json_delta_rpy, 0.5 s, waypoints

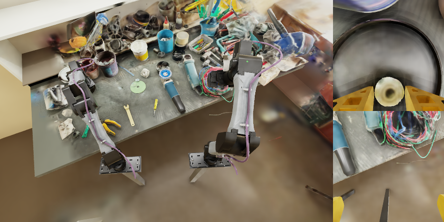R 269 -277 308, 44 1 -90, -1 -100 -2, 93. L 494 477 21, 31 22 -92, 59 -81 0, 28. Camera -197 -13 925, 48 -1 -88, -6 -100 -2

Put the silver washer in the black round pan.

{"right": {"position": {"x": -0.1, "y": 0.0, "z": 0.1}}, "left": {"position": {"x": 14.1, "y": 11.5, "z": 12.5}, "rotation": {"roll": 2.5, "pitch": -3.5, "yaw": 0.7}, "grip": 0.00}}
